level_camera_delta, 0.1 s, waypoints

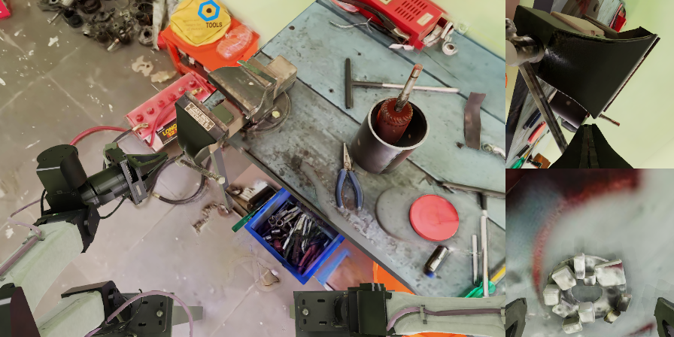R 610 790 -25, 2 100 1, -19 1 -98, 88. L -189 666 279, 73 32 61, -10 -83 55, 0. Camera 816, -1 93 36, 100 1 0

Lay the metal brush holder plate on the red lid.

R506509502499501497501 L499499500500500500500
